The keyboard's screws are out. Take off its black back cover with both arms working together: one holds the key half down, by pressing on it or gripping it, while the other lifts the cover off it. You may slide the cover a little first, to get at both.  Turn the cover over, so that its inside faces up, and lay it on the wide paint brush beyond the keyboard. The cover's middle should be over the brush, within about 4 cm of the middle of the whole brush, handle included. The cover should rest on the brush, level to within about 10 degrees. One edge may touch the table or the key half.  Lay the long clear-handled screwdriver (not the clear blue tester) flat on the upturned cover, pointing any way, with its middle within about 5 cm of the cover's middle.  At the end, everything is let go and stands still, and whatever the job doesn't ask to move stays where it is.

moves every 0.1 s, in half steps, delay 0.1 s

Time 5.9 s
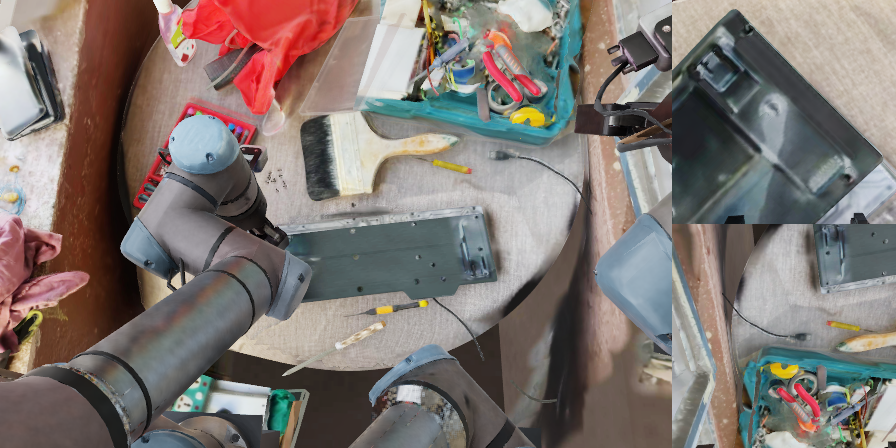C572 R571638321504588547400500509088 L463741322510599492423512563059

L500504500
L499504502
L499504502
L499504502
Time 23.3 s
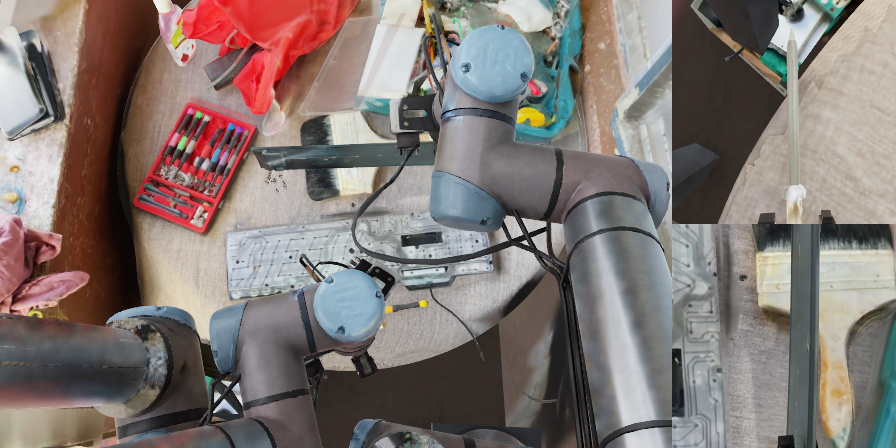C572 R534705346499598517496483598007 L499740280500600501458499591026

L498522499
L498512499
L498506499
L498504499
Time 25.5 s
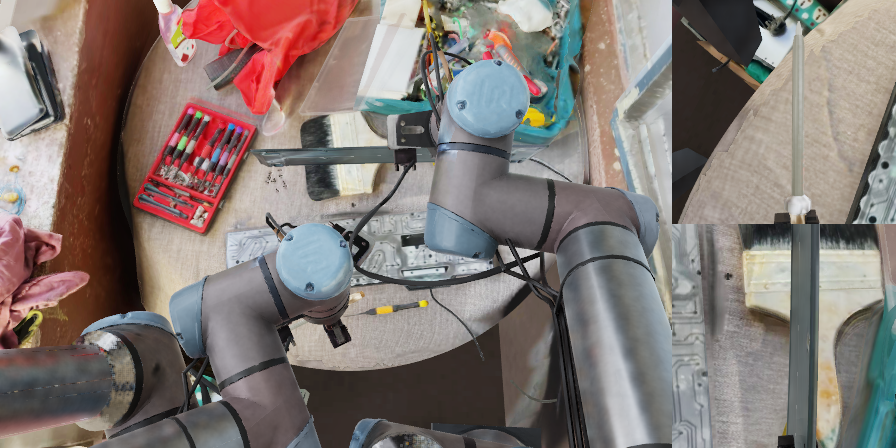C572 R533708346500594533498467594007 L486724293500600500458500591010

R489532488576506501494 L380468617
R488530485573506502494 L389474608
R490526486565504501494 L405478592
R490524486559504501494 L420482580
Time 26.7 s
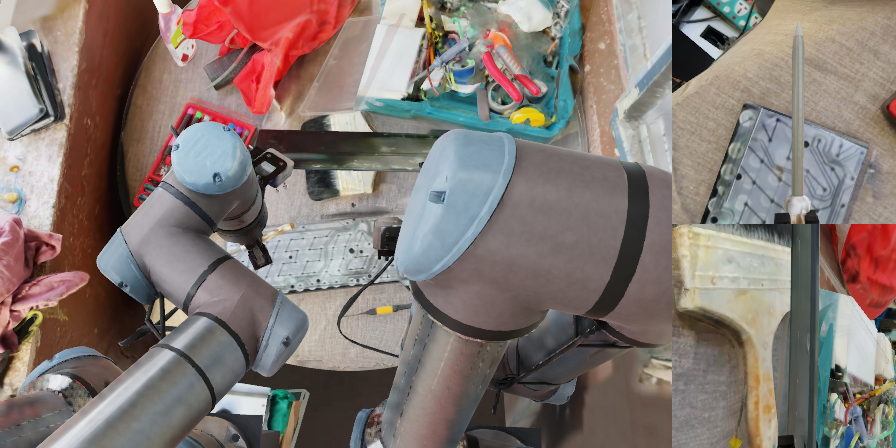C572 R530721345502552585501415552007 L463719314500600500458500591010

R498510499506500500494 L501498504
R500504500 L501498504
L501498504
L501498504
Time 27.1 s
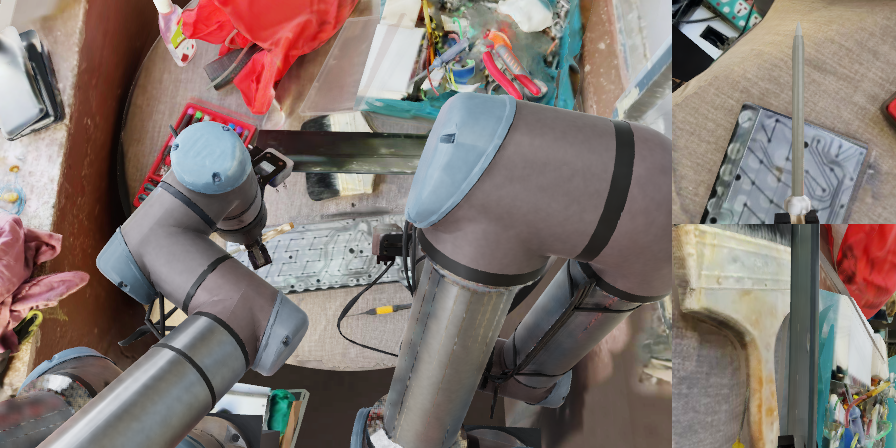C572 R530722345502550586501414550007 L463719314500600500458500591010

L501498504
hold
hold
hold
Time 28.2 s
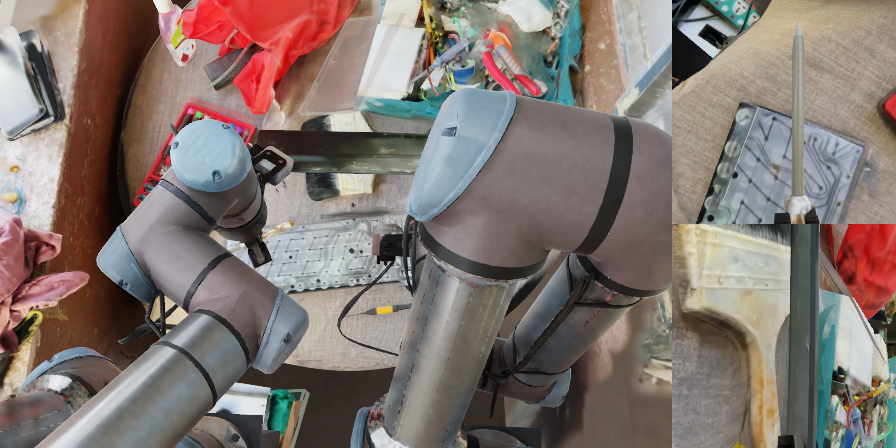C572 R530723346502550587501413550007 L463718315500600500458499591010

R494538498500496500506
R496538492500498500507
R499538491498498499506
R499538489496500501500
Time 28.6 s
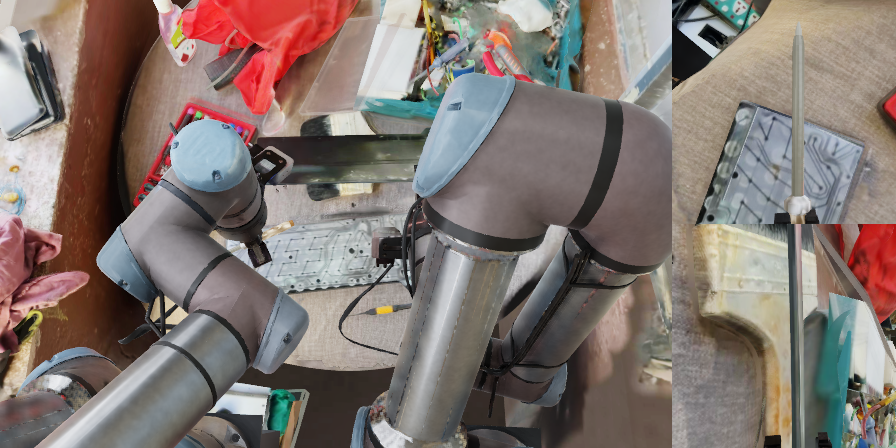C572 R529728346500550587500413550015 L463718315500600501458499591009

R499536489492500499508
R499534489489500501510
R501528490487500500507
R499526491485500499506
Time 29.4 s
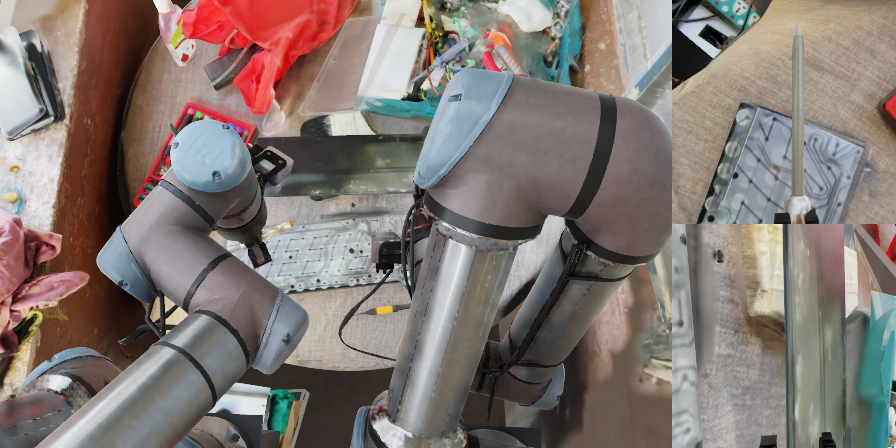C572 R529735343500558582500418558025 L463718315500600500458499591009

R500510477489500501500
R499506472490500499500
R500500468490500499500
R501494466487500500500
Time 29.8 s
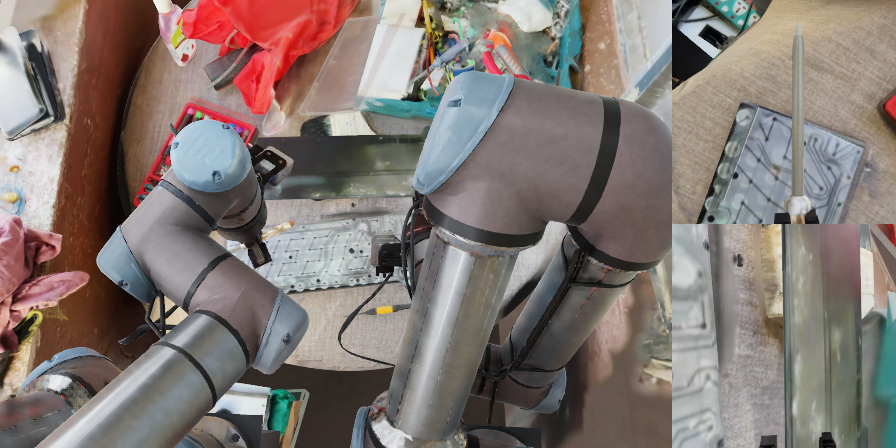C572 R529736341500561579500421561025 L463718315500600500458499591009

R502490465487500500500
R502486465485500499500
R499490472489500501500
R498492480492500499500
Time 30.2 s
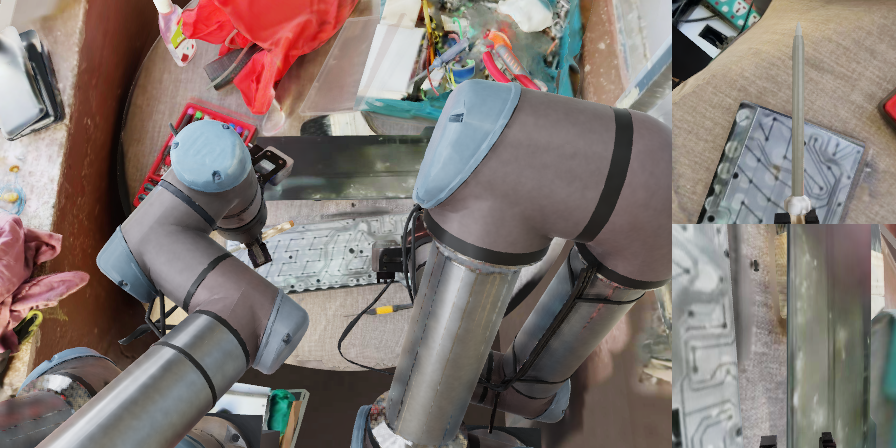C572 R529734337500565576500424565025 L463718315500600500458499591009

R499496489
R500498494
hold
hold
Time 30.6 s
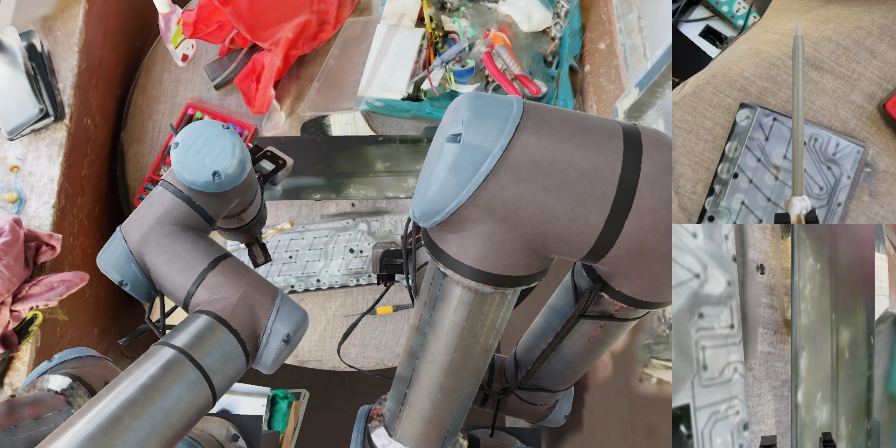C572 R529734336500567575500425567025 L463718315500600500458499591009

hold
hold
hold
R504486493492500499500 L514500513
R510472489483502501500 L531500526
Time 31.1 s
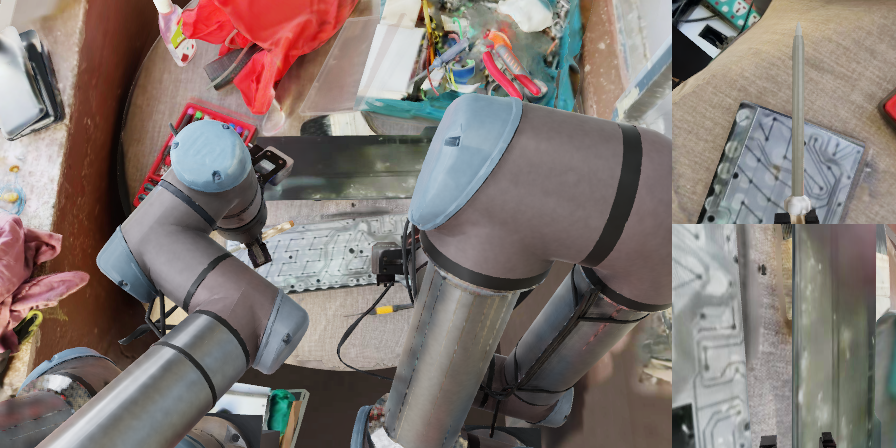C572 R529734335500567574500426567025 L463719315500600500458500591009

R515456482477504500500 L547498541501502498490
R520444477470504500500 L557498551
R524438474468506502505 L563498555
R525434475466506501505 L567498559500504500490
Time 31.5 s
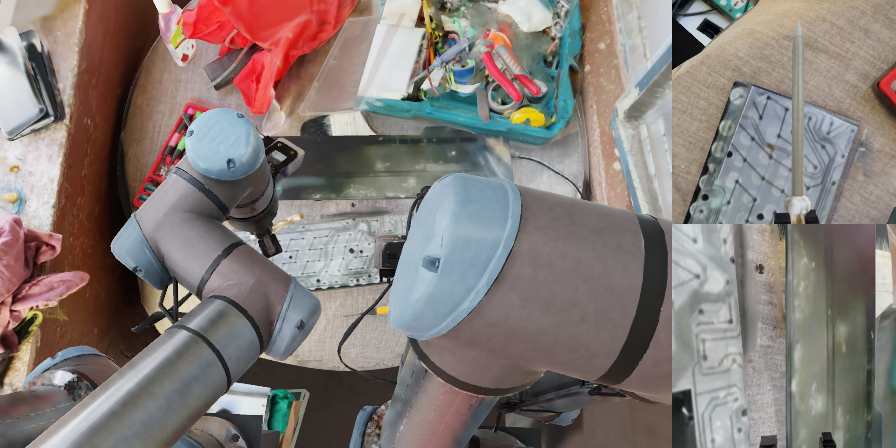C572 R531729333501575567501433575025 L468718320500600500458500591009

R536424470464506500506 L577500566
R545414467463506502506 L586500576
R559400463461504502505 L601500589500504500490
R571388459461504502500 L612500599
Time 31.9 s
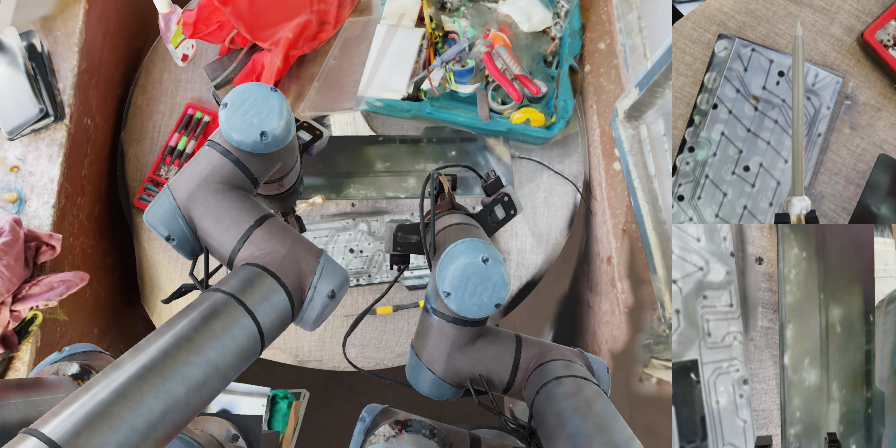C572 R536720330502584554503446584031 L478718328500600500459500591009

R585376455460502501505 L625498610500506500490
R596366453459502503505 L635498620
R598366453459502503505 L640504622
R598368453461500504500 L641510620500506500490
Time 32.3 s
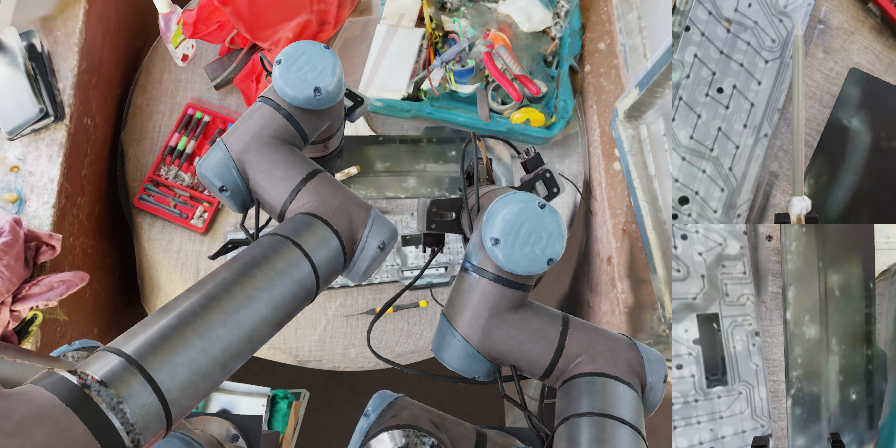C572 R546706325502592539504461592035 L493718341500600500461500592009

R591380457465500503500 L630526601
R583392461470500502500 L621542586
R572408468474500502500 L600556560
R562422474478500501500 L582568539
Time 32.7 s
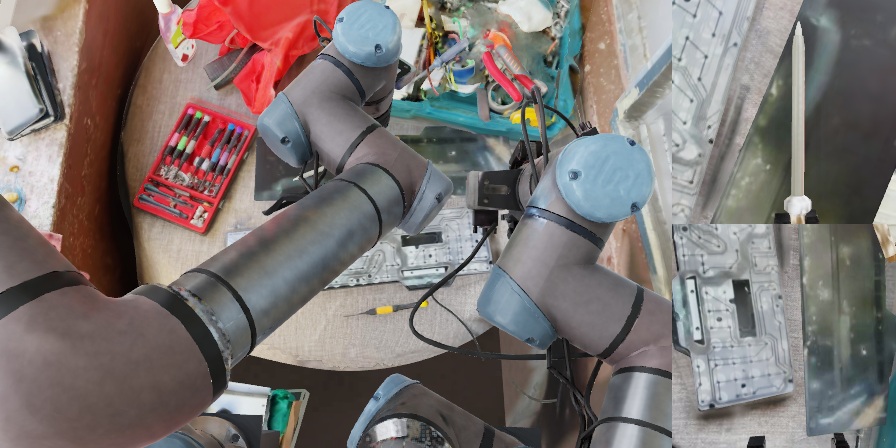C572 R557692320501597525504475597038 L508721353500600500463500593009

R549440481483500501500 L562566521
R537454485487500502500 L547562510
R524470491491502501500 L532550505
R516482495 L523540501
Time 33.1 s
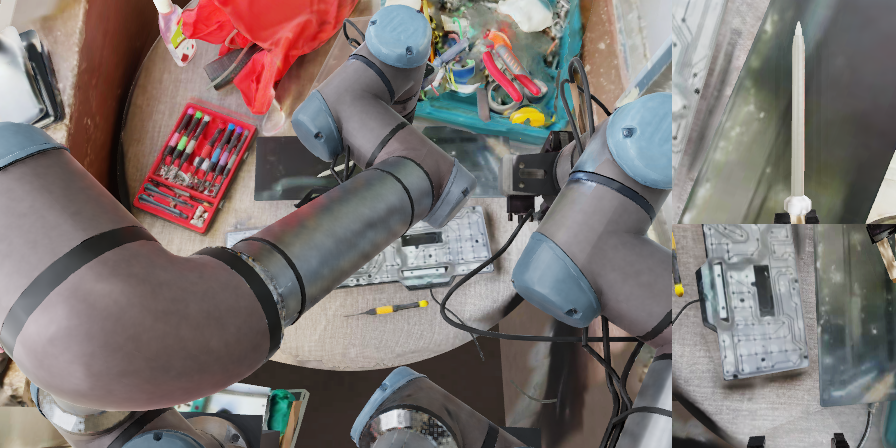C572 R562685317501598518504482598038 L515729356500600500463500593009

R511490499 L515534501
R506494500 L508530501
R506496502 L504528499
R503498503 L503528499
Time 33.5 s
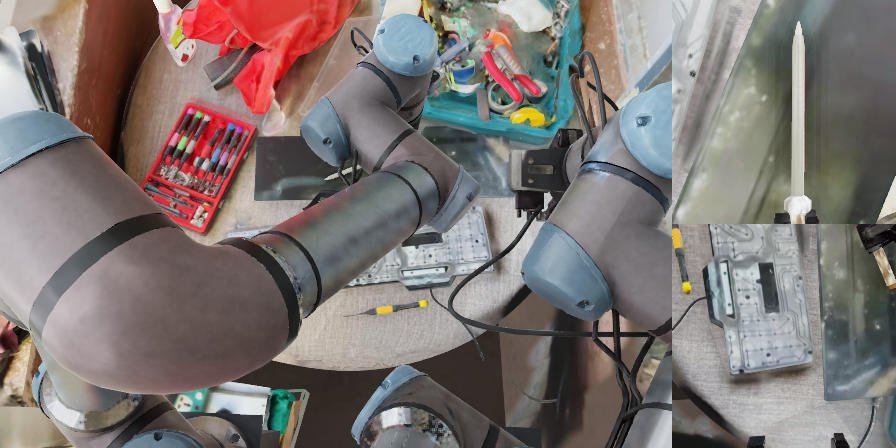C572 R563684317501599517505483598038 L517733356500600500463500593009

R503498503 L503522499
R503498503 L501516498
R503498503 L501510498
R503498503 L500506500
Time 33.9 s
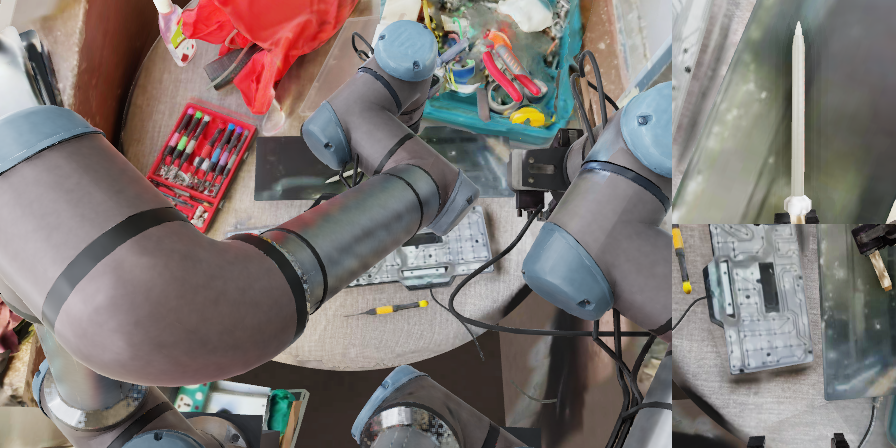C572 R563684317501599517505483598038 L517735356500600500463500593009

hold
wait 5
L500502500
L500504500
L500504500500500500518
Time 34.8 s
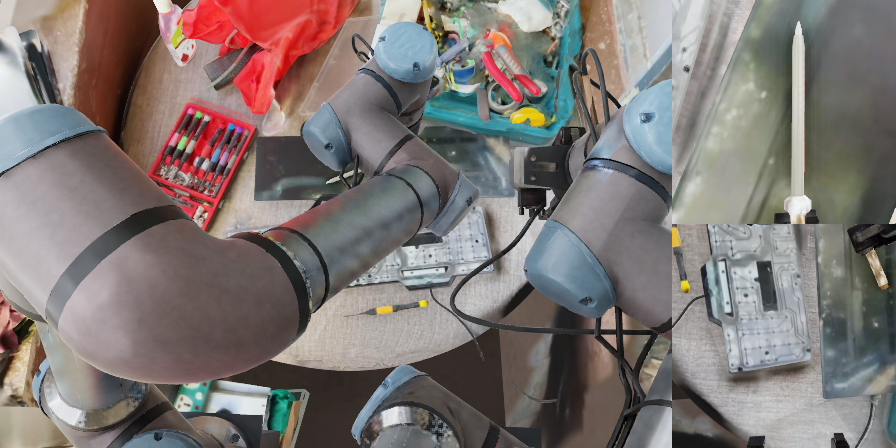C572 R563684317501599517505483598038 L517736356500600500463500593009

L498504499500500500518
L499502497500500500518
L499500497500500500518
L499480497500500500512
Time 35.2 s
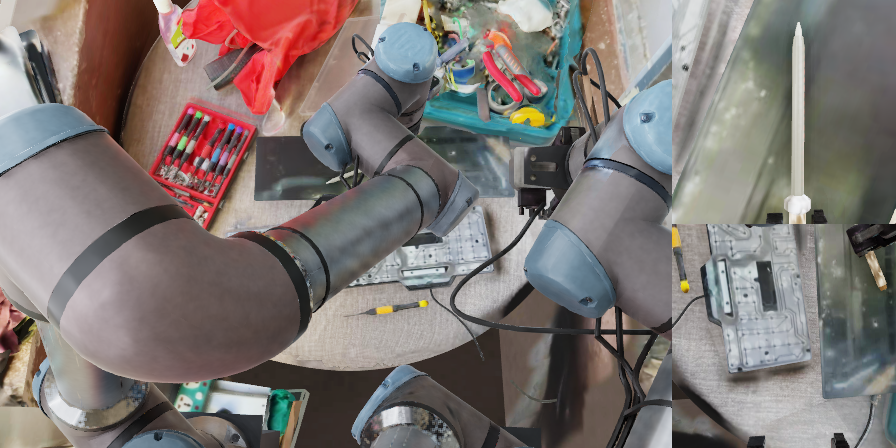C572 R563684317501598517505483598038 L517736356500600500463500593027

L501462498
L493426496500500500507
L489394494500500500507
L458384479500500500506
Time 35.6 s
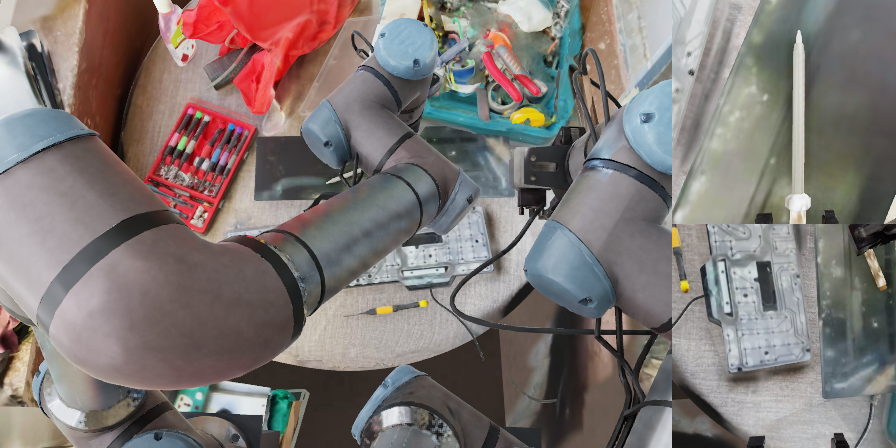C572 R563684317501598517505483598038 L517731356500600500463500593030

L429384467500500500506
L396392452
L369400438
L360410433
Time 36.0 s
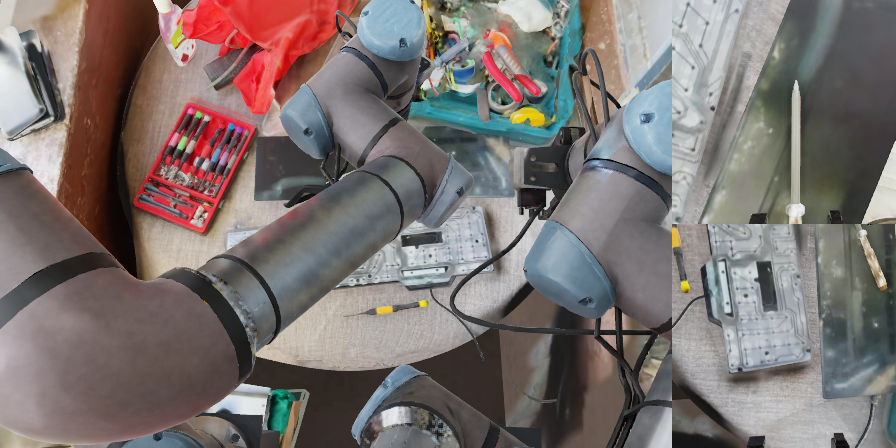C572 R563684317501599517505483598038 L508717352500600500463500593035

L356416432
L368426436
L379434440
L397446450
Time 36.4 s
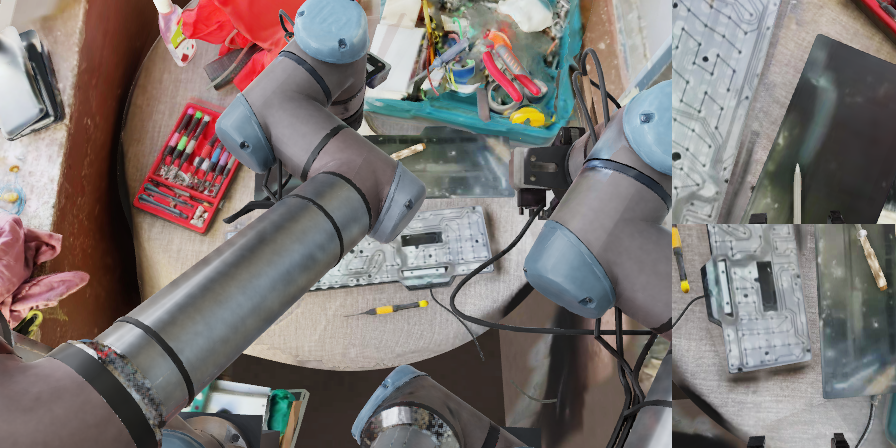C572 R563684317501599517505483598038 L491707344500600500463500593035

L411454457
L431464466
L446472473
L464482481
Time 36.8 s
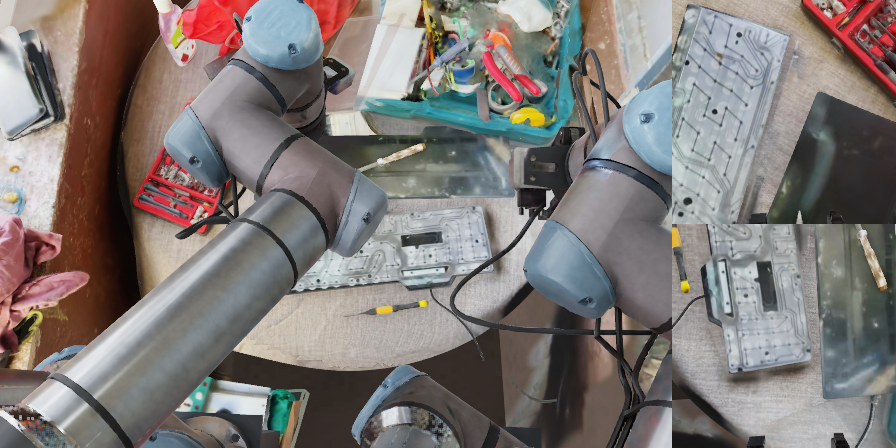C572 R563684317501599517505483598038 L482702339500600500463500593035

L477488488
L486494493
L493496496
L495498496
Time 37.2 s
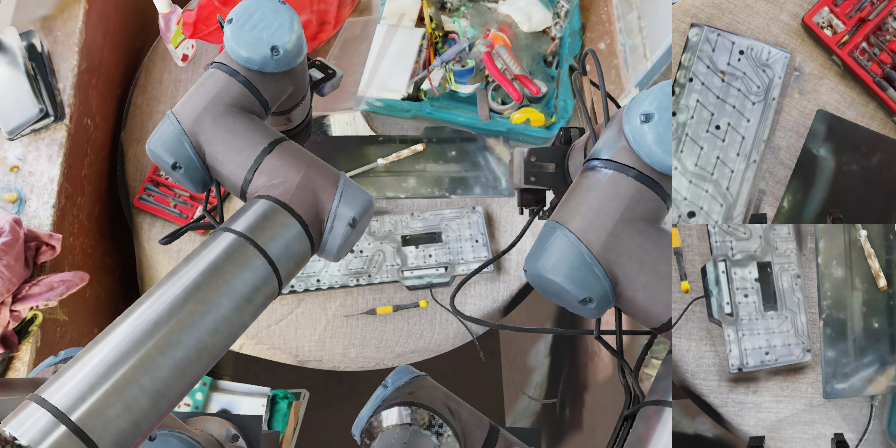C572 R563684317501599517505483598038 L479701338500600500463500593035

hold
hold
hold
hold
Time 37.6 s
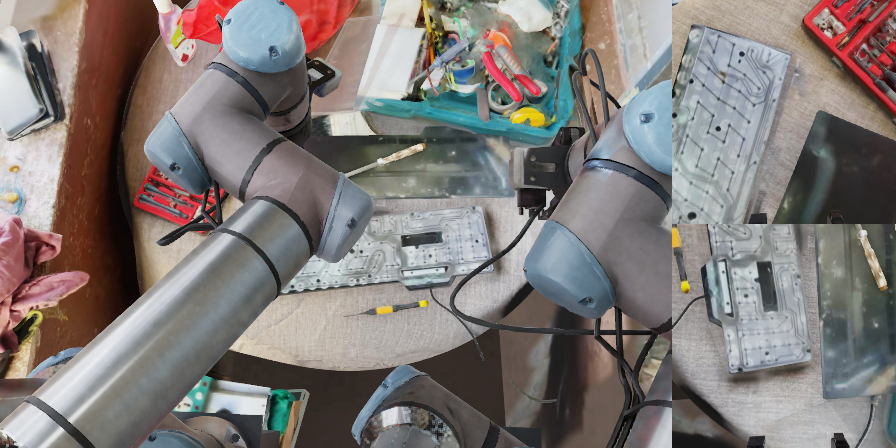C572 R563684317501599517505483598038 L479701338500600500463500593035

hold
hold
hold
hold
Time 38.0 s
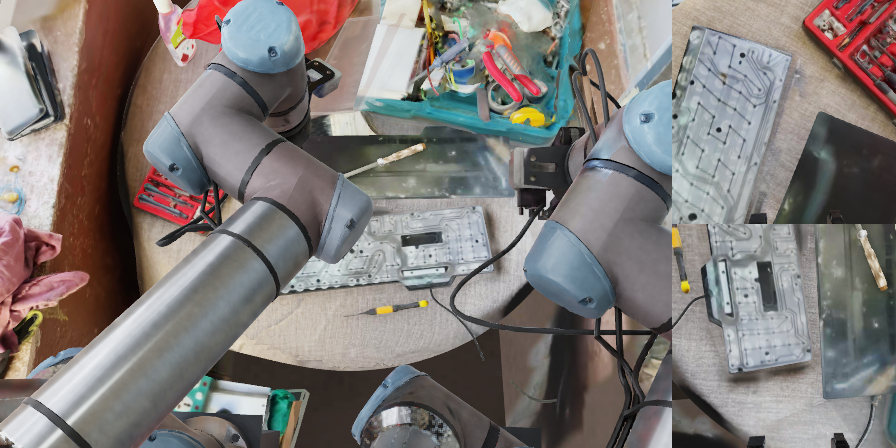C572 R563684317501599517505483598038 L479701338500600500463500593035

hold
hold
hold
hold
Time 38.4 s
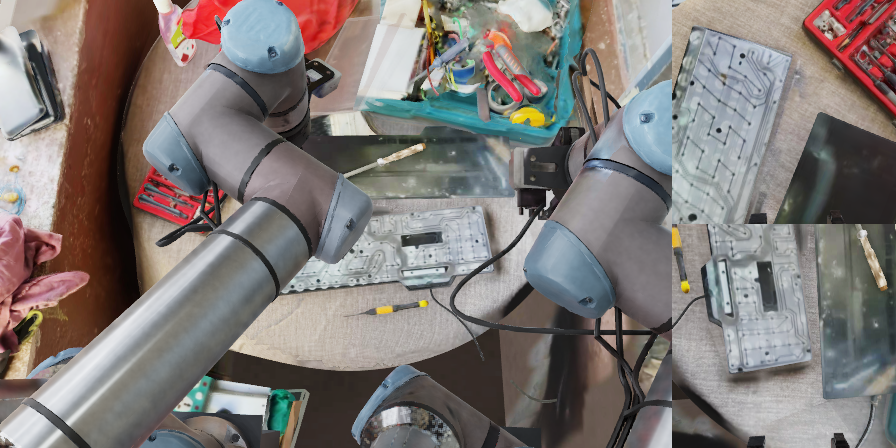C572 R563684317501599517505483598038 L479701338500600500463500593035

done
